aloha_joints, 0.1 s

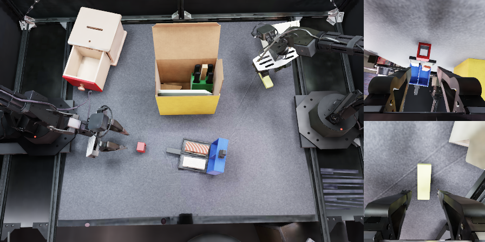R joints -44 -10 47 2 50 22, 171 -296 51, 0 -1 -100, 37 -93 1, 43. L joints -18 -19 80 -11 -28 -3, -66 197 66, -17 -82 -55, 98 -10 -15, 43. Camera -285 9 1010, 29 0 -96, -2 -100 -1
[-0.319, -0.325, 1.400, -0.196, -0.492, -0.058, 0.79, -0.773, -0.176, 0.827, 0.033, 0.880, 0.392, 0.81]

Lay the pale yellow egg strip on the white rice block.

[-0.345, -0.222, 1.404, -0.222, -0.578, 0.045, 0.79, -0.773, -0.176, 0.827, 0.033, 0.880, 0.392, 0.81]
